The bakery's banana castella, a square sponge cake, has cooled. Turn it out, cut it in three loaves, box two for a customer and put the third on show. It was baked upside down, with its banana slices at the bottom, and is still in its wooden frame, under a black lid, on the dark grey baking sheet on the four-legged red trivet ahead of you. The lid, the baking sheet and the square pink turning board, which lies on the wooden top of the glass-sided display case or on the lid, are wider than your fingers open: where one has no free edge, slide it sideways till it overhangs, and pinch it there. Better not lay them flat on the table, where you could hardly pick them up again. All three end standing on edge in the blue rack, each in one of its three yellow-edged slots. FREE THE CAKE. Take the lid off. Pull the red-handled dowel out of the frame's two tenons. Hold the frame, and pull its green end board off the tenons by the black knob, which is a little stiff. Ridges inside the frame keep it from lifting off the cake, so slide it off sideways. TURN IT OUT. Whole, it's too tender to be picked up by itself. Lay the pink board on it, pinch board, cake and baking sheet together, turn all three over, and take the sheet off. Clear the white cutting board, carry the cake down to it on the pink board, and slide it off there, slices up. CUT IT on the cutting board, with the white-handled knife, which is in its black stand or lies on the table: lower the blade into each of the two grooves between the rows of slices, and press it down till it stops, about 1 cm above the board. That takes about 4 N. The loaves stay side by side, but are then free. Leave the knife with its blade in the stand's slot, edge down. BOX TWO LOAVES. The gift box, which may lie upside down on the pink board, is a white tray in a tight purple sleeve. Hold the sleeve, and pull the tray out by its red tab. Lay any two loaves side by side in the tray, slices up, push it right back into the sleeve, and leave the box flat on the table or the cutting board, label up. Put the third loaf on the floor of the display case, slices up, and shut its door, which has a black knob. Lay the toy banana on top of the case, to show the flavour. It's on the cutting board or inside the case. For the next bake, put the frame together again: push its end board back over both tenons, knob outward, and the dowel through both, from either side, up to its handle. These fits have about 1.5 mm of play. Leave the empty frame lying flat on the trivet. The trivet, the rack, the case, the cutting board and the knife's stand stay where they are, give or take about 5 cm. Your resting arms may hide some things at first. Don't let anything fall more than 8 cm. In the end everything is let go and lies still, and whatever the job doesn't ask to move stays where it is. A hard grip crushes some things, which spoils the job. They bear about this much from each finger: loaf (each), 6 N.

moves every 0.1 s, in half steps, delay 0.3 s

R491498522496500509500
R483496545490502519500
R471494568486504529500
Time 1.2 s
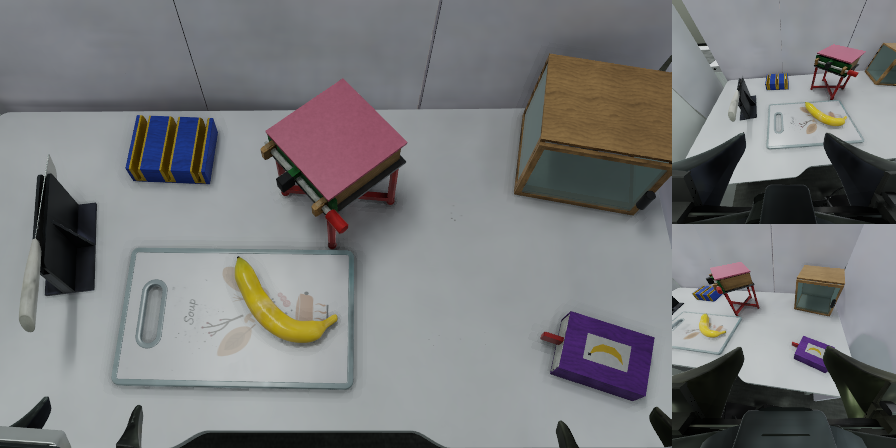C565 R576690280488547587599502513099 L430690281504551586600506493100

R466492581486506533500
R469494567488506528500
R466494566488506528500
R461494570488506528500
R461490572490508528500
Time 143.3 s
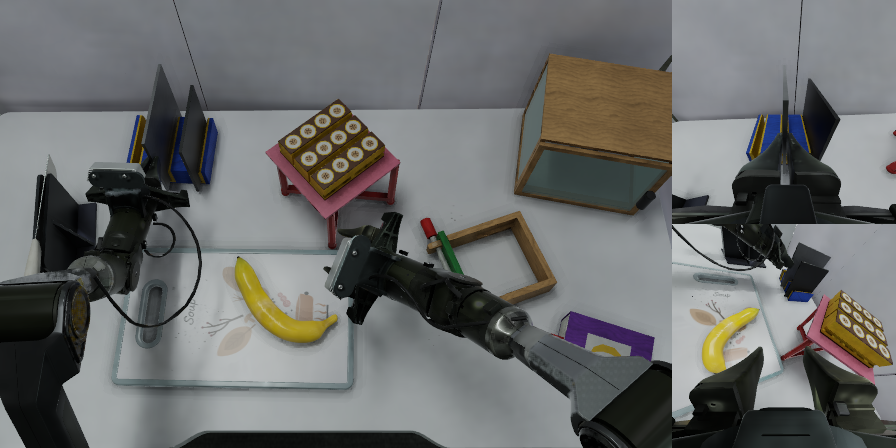C565 R496716339436556553538463585048 L425725382504528596600502495005

R439534463467542506500
R444536463472540505500
R463528475482530501500
R471526477485526500500
R475526476488522502500
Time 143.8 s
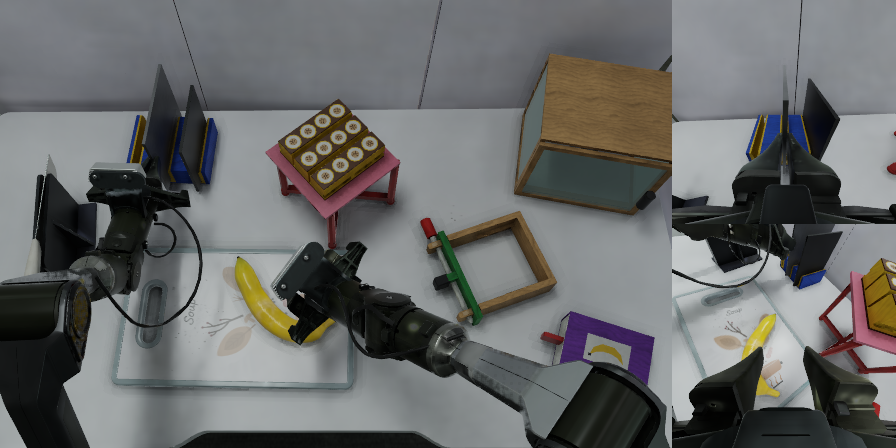C565 R483722331447567553561486578049 L426725382504528596600503495005

R479526478488522502500
R480522481491518501500
R485518485494516499500
R488516488496512500500
R491514490497512501500
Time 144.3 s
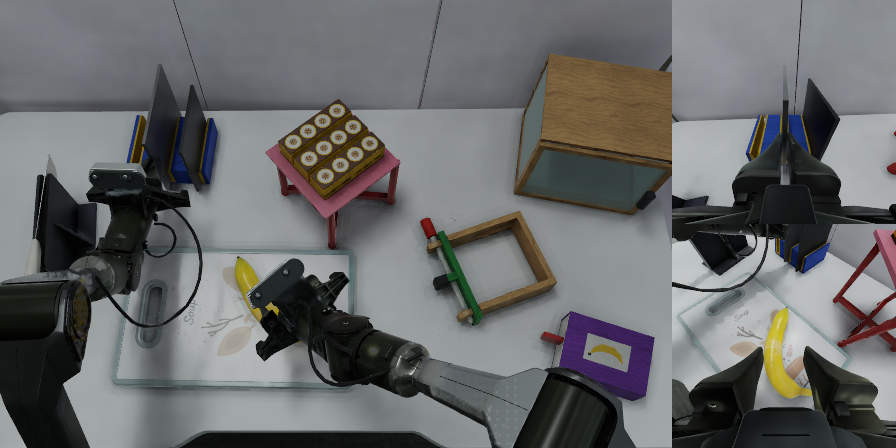C565 R477728325454571553574497568049 L426725382504528596600503495005

R492512492498510499500
R492512492501508498500
R492512492501508498500
R493510495501506498500
R496506500
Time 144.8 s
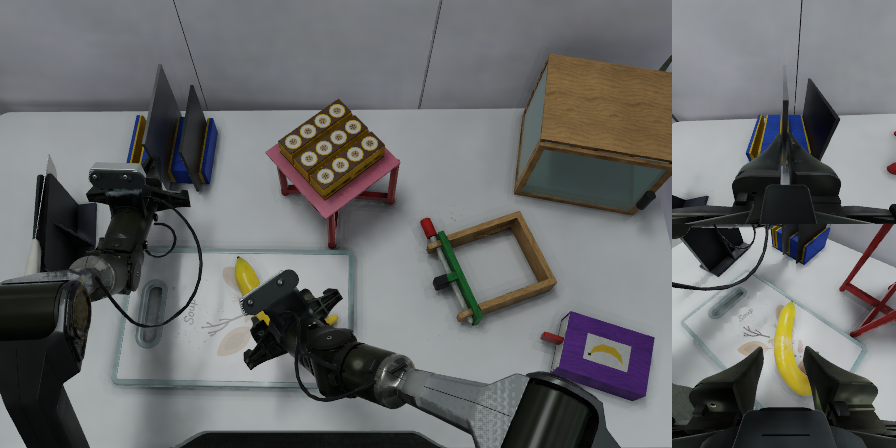C565 R475731322456573553579502562049 L426725382504528596600503495005

R498502504
R498500504
R498500504
R498500504
hold
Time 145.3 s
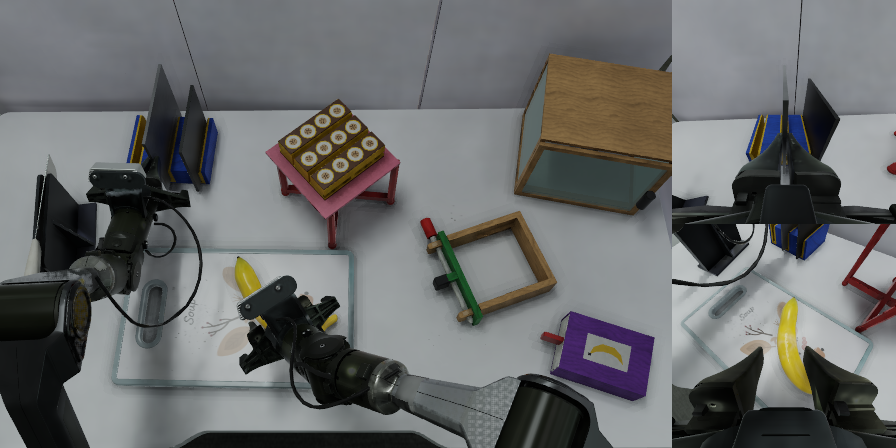C565 R474732321457573553580504559049 L426725382504528596600503495005

hold
hold
hold
hold
R489502515504498502500 L500500500500500500519
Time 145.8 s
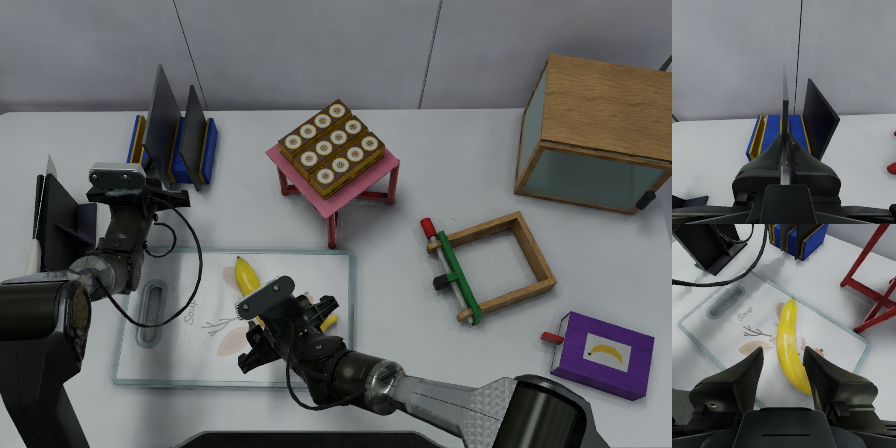C565 R474732321459573554581502559049 L426725382504528596600503495005

R479506528507496505500 L500500500501500498519
R479522528505496504500 L500502500500500500513
R485534524 L501506498
R491542516496500500500 L498498473
R494544508494500499500 L497488451
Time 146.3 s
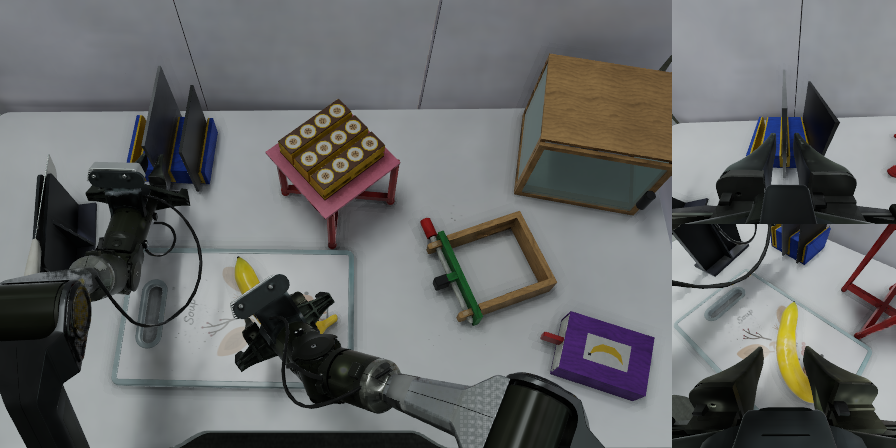C565 R472733323458571556580499561049 L425724382504526596600502496022

R492540508494500499500 L497480436
R491536511 L495478435
R487530516 L499486456
R485526520 L501496477
R489516515 L505502489
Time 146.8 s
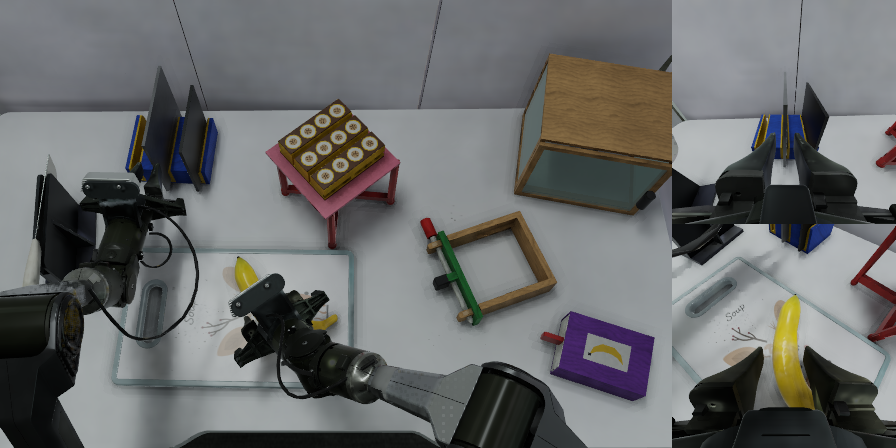C565 R471742326459573555579499561049 L425721376503527596600502496023

R494508508 L503504493
R497500503 L503504493
L503506493
R497498501498500504460 L502506494
R499500502497500503460 L502504496
